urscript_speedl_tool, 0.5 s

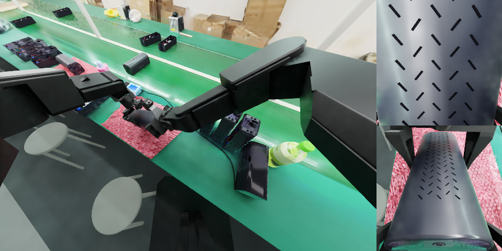R -144 420 263, -60 72 36, 53 1 85, 92. L -235 473 318, 48 82 -32, -53 -2 -85, 92. Base. Camera 585, 0 86 50, 100 0 0

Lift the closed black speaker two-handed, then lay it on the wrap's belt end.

speedl(in_tool([0.051, 0.004, -0.050, -0.01, 0.03, -0.01]), a=5) # right
rq_move(125) # right
speedl(in_tool([0.039, -0.004, -0.062, 0.01, -0.01, 0.01]), a=5) # left
rq_move(124) # left
set_base([0.000, 0.000, 0.000])
